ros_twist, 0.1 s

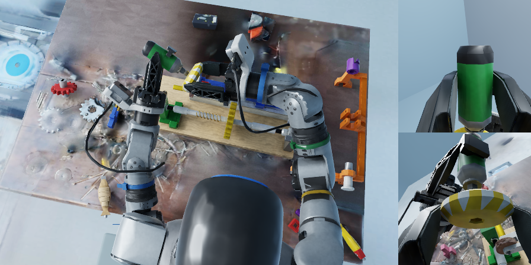R 317 109 213, 5 99 -14, 87 -11 -48, 64. L 333 185 235, 85 -4 53, -53 -12 84, 31. Camera -1 41 859, 31 6 -95, 19 -98 0

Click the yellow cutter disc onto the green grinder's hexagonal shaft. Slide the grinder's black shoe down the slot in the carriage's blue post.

right_twist: {linear: {x: -0.004, y: 0.006, z: 0.010}, angular: {x: -0.04, y: -0.12, z: -0.02}}
right_gripper: {position: 0.050}
left_twist: {linear: {x: 0.000, y: 0.000, z: 0.000}, angular: {x: 0.00, y: 0.00, z: 0.00}}
left_gripper: {position: 0.016}
